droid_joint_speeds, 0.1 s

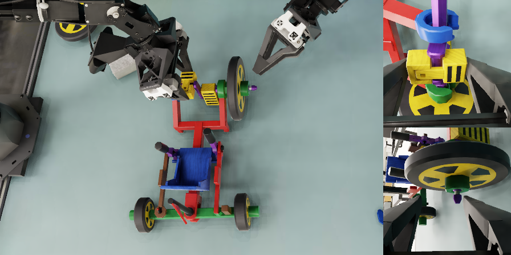R joints -51 20 40 80 76 -78, 110 -127 92, -63 72 -30, 42 -1 -91, 39. L joints 16 16 11 -19 50 -155, 83 14 90, -15 -27 -95, 99 0 -16, 51. Camera -244 -205 707, 34 29 -89, 10 -96 -27

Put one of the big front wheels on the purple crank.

[0.10, -0.26, -0.06, -0.37, 0.03, 0.21, 0.43, 0.00, 0.00, 0.00, 0.00, 0.00, 0.00, 0.42]
